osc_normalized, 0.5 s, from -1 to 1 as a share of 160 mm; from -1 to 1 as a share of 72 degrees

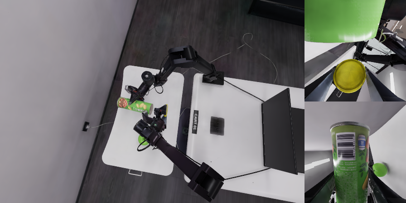R 449 -21 166, 40 91 -5, -23 5 -97, 65. L 255 -9 212, -29 -84 -45, 18 -51 84, 70. Camera 295 157 978, 5 -26 -96, -99 -17 -1

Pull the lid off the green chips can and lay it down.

[-0.057, -0.028, -0.066, 0.081, 0.205, -0.083, -0.25, 0.044, 0.181, 0.074, 0.018, -0.020, 0.006, -0.35]
